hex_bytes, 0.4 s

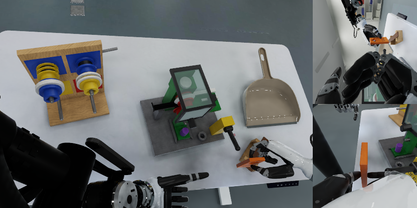R 393 630 115, -87 48 -13, -11 8 99, 9, tips -33 104 193, -38 142 212, -44 110 161, -64 116 153, -85 122 146. L 201 557 61, 90 0 43, 0 100 0, 91, tips 37 83 190, 38 201 199, 46 120 151, 68 124 144, 89 128 137. Camera 762, 16 90 40, 98 -18 0

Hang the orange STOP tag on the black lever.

6B09048E37DA7F681EFFF800800800800800800800800800800800800800800800800800800800800800002800800800800800800800800800800800800800800800
